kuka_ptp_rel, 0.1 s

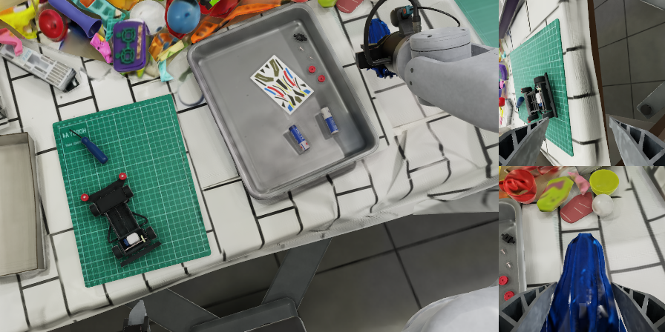R joints -2 -20 -37 -95 114 15 -25, 460 -370 76, 50 -4 -86, -9 -100 0, 51. L joints 165 -82 -83 -128 95 2 -5, 145 149 43, 73 -13 -67, -66 12 -74, 58. Camera 95 -18 1105, 22 -7 -97, -29 -96 0

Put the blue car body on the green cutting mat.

R: PTP_REL {A1 -0.27, A2 -0.86, A3 0.19, A4 -1.20, A5 1.05, A6 -0.97, A7 -2.14}
R: GRIP(8.6)
L: GRIP(58.0)
